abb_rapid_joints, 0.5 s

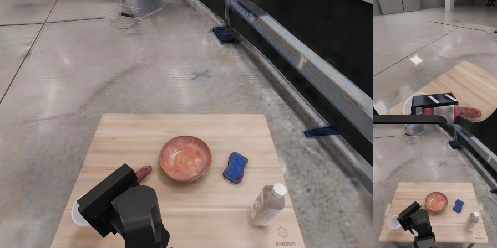R joints 11 87 76 -9 -34 -10, 423 175 266, 66 70 -28, 73 -69 -2, 59. Camera 235 0 741, 66 -1 -75, -2 -100 -1
MoveAbsJ [11.3,86.9,76.1,-9.0,-33.9,-10.1], vmax, fine, tool0;
g_MoveTo 59.1;

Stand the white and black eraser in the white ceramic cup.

MoveAbsJ [15.5,87.3,65.0,24.1,-31.4,1.5], vmax, fine, tool0;
g_MoveTo 18.8;
